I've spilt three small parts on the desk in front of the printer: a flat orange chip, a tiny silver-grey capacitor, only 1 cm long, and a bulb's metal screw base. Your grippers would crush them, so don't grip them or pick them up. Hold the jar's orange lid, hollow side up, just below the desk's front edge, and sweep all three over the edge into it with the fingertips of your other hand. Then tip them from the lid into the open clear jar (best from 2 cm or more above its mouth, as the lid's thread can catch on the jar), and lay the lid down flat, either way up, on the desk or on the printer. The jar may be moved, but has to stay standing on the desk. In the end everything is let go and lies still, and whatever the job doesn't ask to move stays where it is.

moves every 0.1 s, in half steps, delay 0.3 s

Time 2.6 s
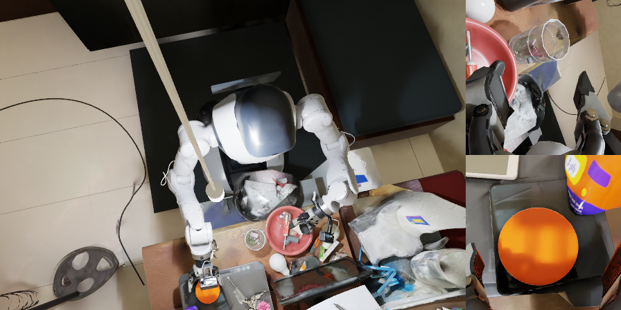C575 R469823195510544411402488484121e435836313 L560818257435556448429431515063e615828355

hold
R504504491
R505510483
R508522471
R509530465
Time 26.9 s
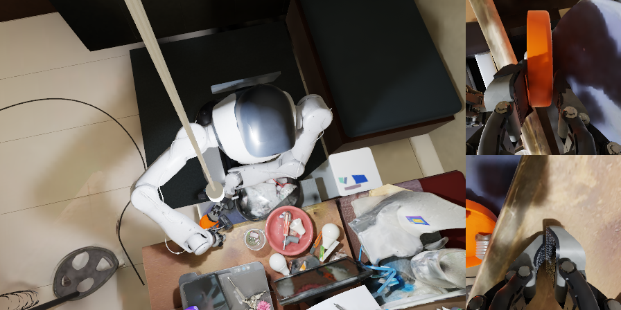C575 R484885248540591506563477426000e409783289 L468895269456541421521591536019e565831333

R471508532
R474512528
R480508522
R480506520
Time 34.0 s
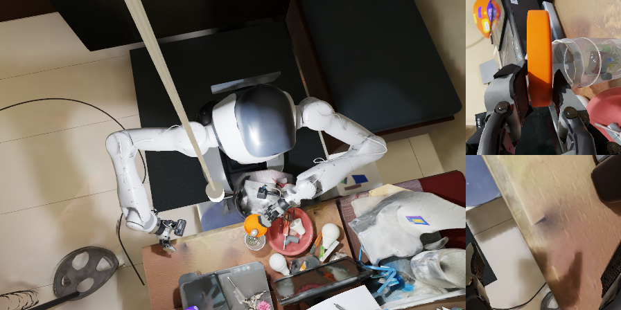C575 R434858244558573464481470407120e385779339 L526827265430544444515586549019e637794343

hold
L496496501507496506490
L491494502514492510490
L481492501524486517490
L472488503532480521490
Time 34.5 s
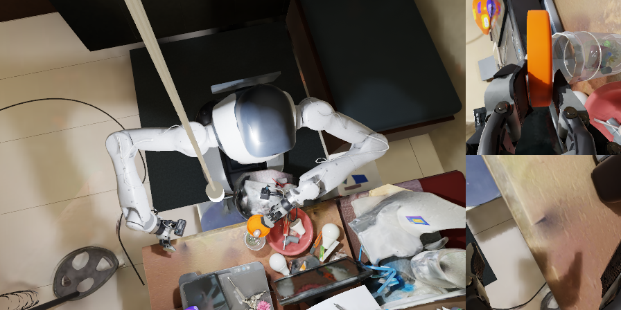C575 R434858244558573464481470407120e385779339 L528826265430544444514585551019e638793344

L471486499535478524490
L472486497537478524490
L480490490537476524490
L483490487537476524490
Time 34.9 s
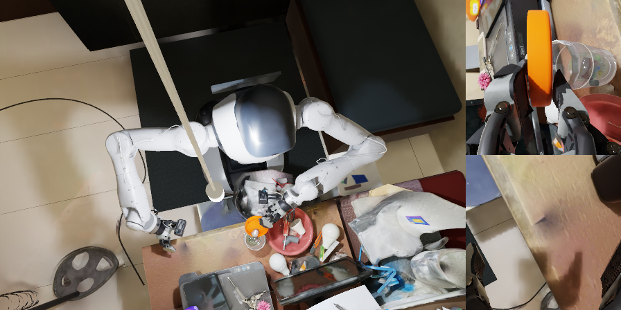C575 R434858244558573464481470407120e385779339 L525825265431547444497574567019e636795341

L488494484537476524490
L491494481535476526490
L495496480535476526490
L499498479535474526490
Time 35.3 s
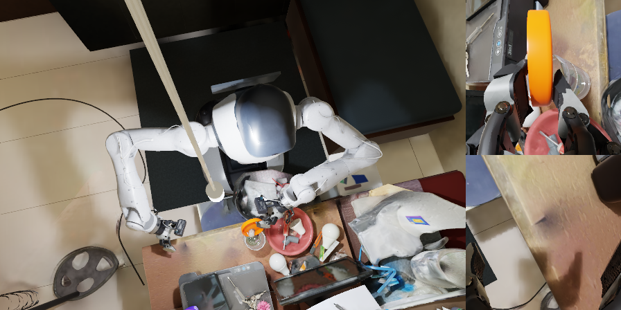C575 R434858244558573464481470407120e385779339 L521822263432550446473551581019e632799337

L502500478534474528490
L501502480534476528490e481532503
L505504481536476528490e482534506
L507502481534474530490
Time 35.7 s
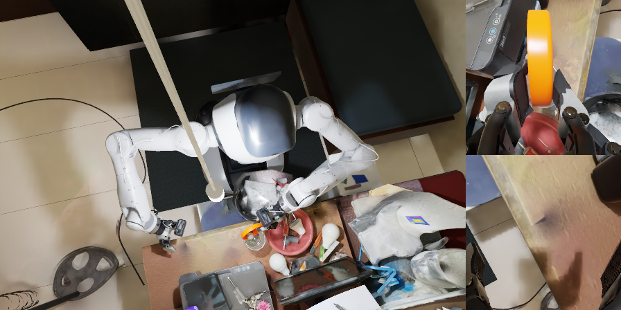C575 R434858244558573464481470407120e385779339 L520821259432550446450523584019e629803335

L511504480533474532490
L513504483533476533490
L515504481531476533490
L515506483531478533490
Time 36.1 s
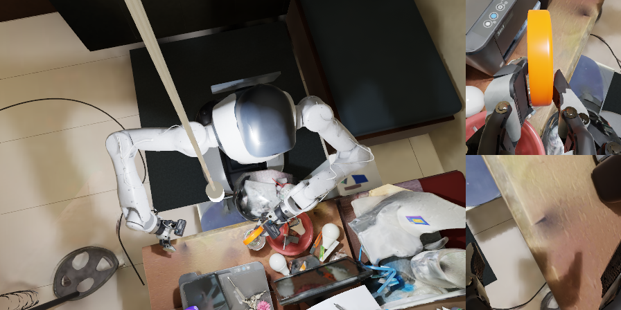C575 R434858244558573464481470407120e385779339 L521821255431549446435491575019e626808336

L516510486530480535490
L518512486527480538490
L520516489527480540490
L522520489527482540490
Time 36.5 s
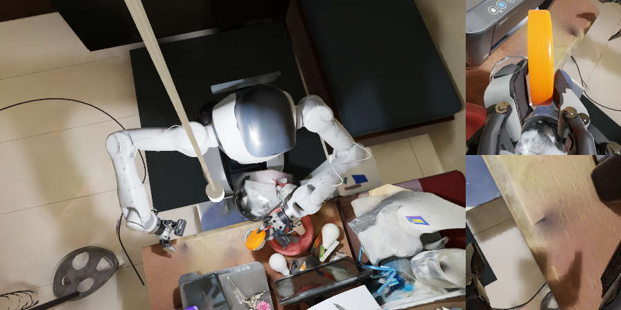C575 R434858244558573464481470407120e385779339 L523821252429544446430460559019e624814340

L522522489527482540490
L521522491524482542490e472542544
L516518494518488532490e474534535
L512514495515492523490
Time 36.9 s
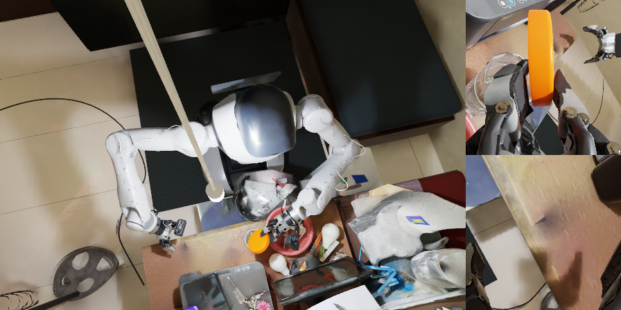C575 R434858244558573464481470407120e385779339 L527822249425533443439431540019e621820347

L505506497508496510490
L502504501
hold
hold
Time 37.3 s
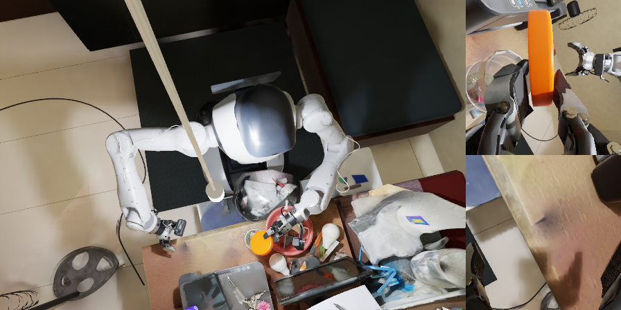C575 R434858244558573464481470407120e385779339 L530825247423525441452417527019e618825353

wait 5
L486498505490504489490
L473494507480508480490
L446486515465518462490
L428482520452524448490
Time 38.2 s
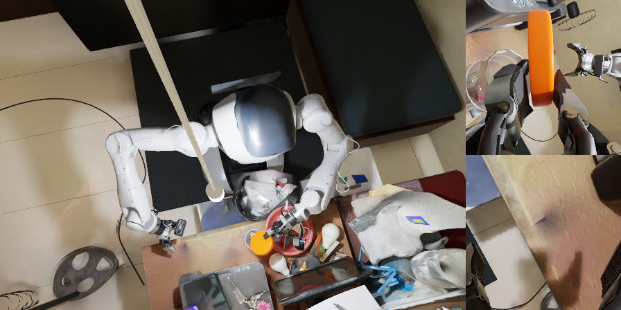C575 R434858244558573464481470407120e385779339 L530825247424525441451417527019e617825353

L414476527445530442490
L412478526444530440490
L413486523444528440490
L414496521444528440490
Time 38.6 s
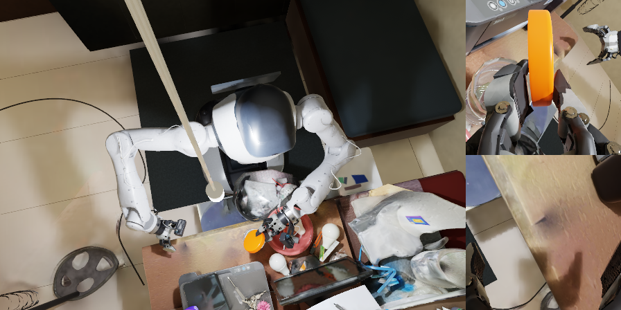C575 R434858244558573464481470407120e385779339 L520824250425532442435445553019e618822346

L418520513444528440490
L419538508444526440490e453480434
L421562500444524440490e444486440
L420572497446524440490
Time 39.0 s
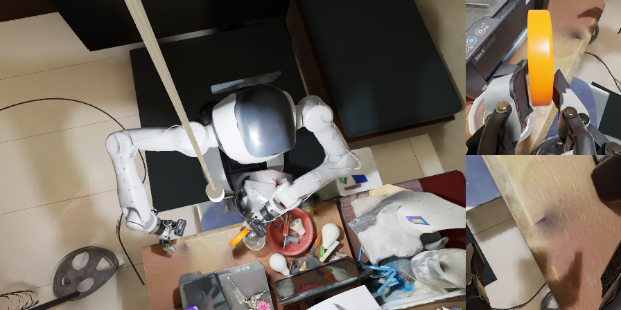C575 R434858244558573464481470407120e385779339 L503823254430541441436501576019e614816331

L425580495446524438490
L425578493444524440490
L435582487448520445490
L444588483452518448490
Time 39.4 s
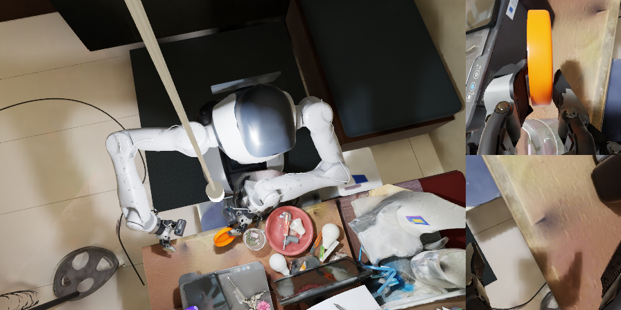C575 R434858244558573464481470407120e385779339 L488835253438543434461556573019e603812319

L462594473458514454490
L473598468465510460490
L484592467473506468490
L488586474478504475490
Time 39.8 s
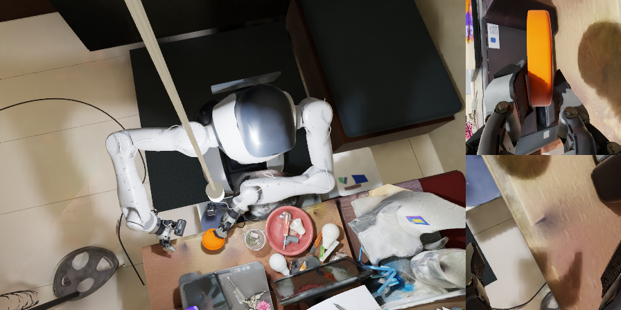C575 R434858244558573464481470407120e385779339 L476851250445540427497587550020e588809311

L494572484486502484490e458530520
L496564491492502490490e467530522
L499544496
L501528498
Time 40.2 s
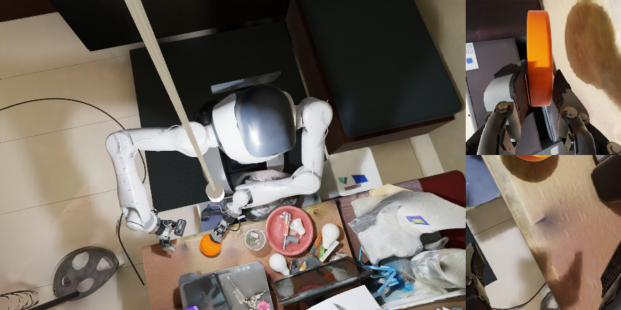C575 R434858244558573464481470407120e385779339 L473868244449536422517593532019e576811311

L500512500
L500504500
hold
hold
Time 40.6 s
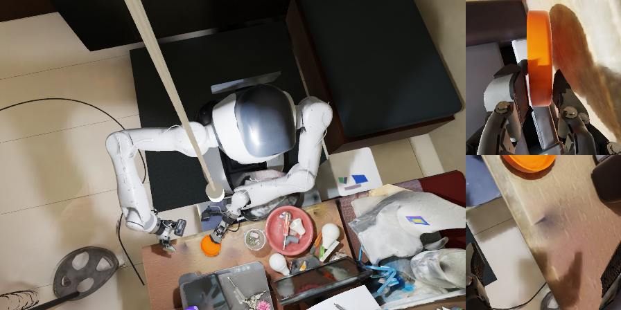C575 R434858244558573464481470407120e385779339 L473876243450536421519593530020e572815314

L500502500498500499524
L500502500498500499524
L500502500500500500519
L500500500500500500505
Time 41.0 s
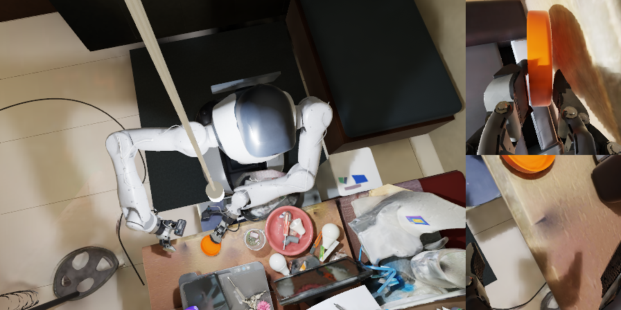C575 R434858244558573464481470407120e385779339 L473876243450536421519593530021e572815314

hold
hold
hold
L500502500508500494505
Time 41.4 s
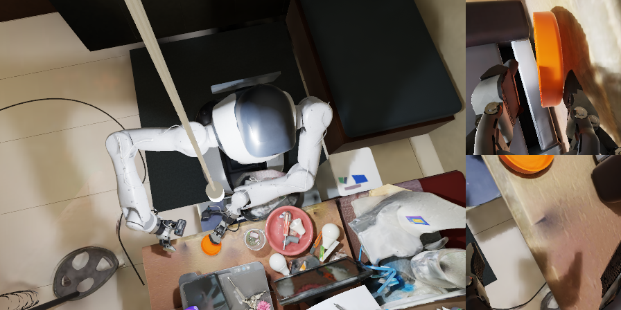C575 R434858244558573464481470407120e385779339 L473876243450536421519593530042e571815314

L500504500515500490505
L501498502524500486514
L504500507532500480512
L516484525524502486515
L528474543514502493509
